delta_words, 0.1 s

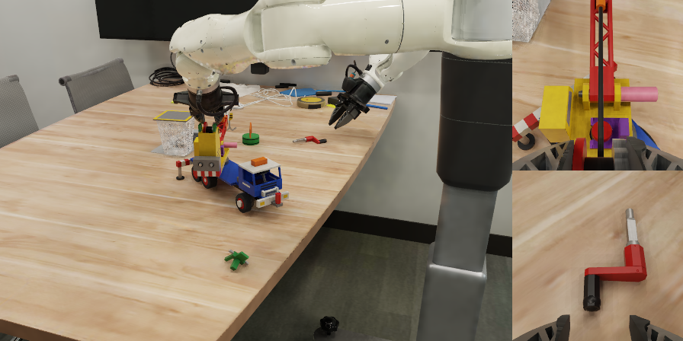R 248 475 1534, -66 71 -27, -43 -6 90, 27. L -114 355 1176, 4 77 64, 100 1 -7, 28. Camera 529, 0 38 93, 100 1 0

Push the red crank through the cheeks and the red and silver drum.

R left 14 down 16 near 8 tipaway 0 open 1 L right 0 tipaway 0 close 12
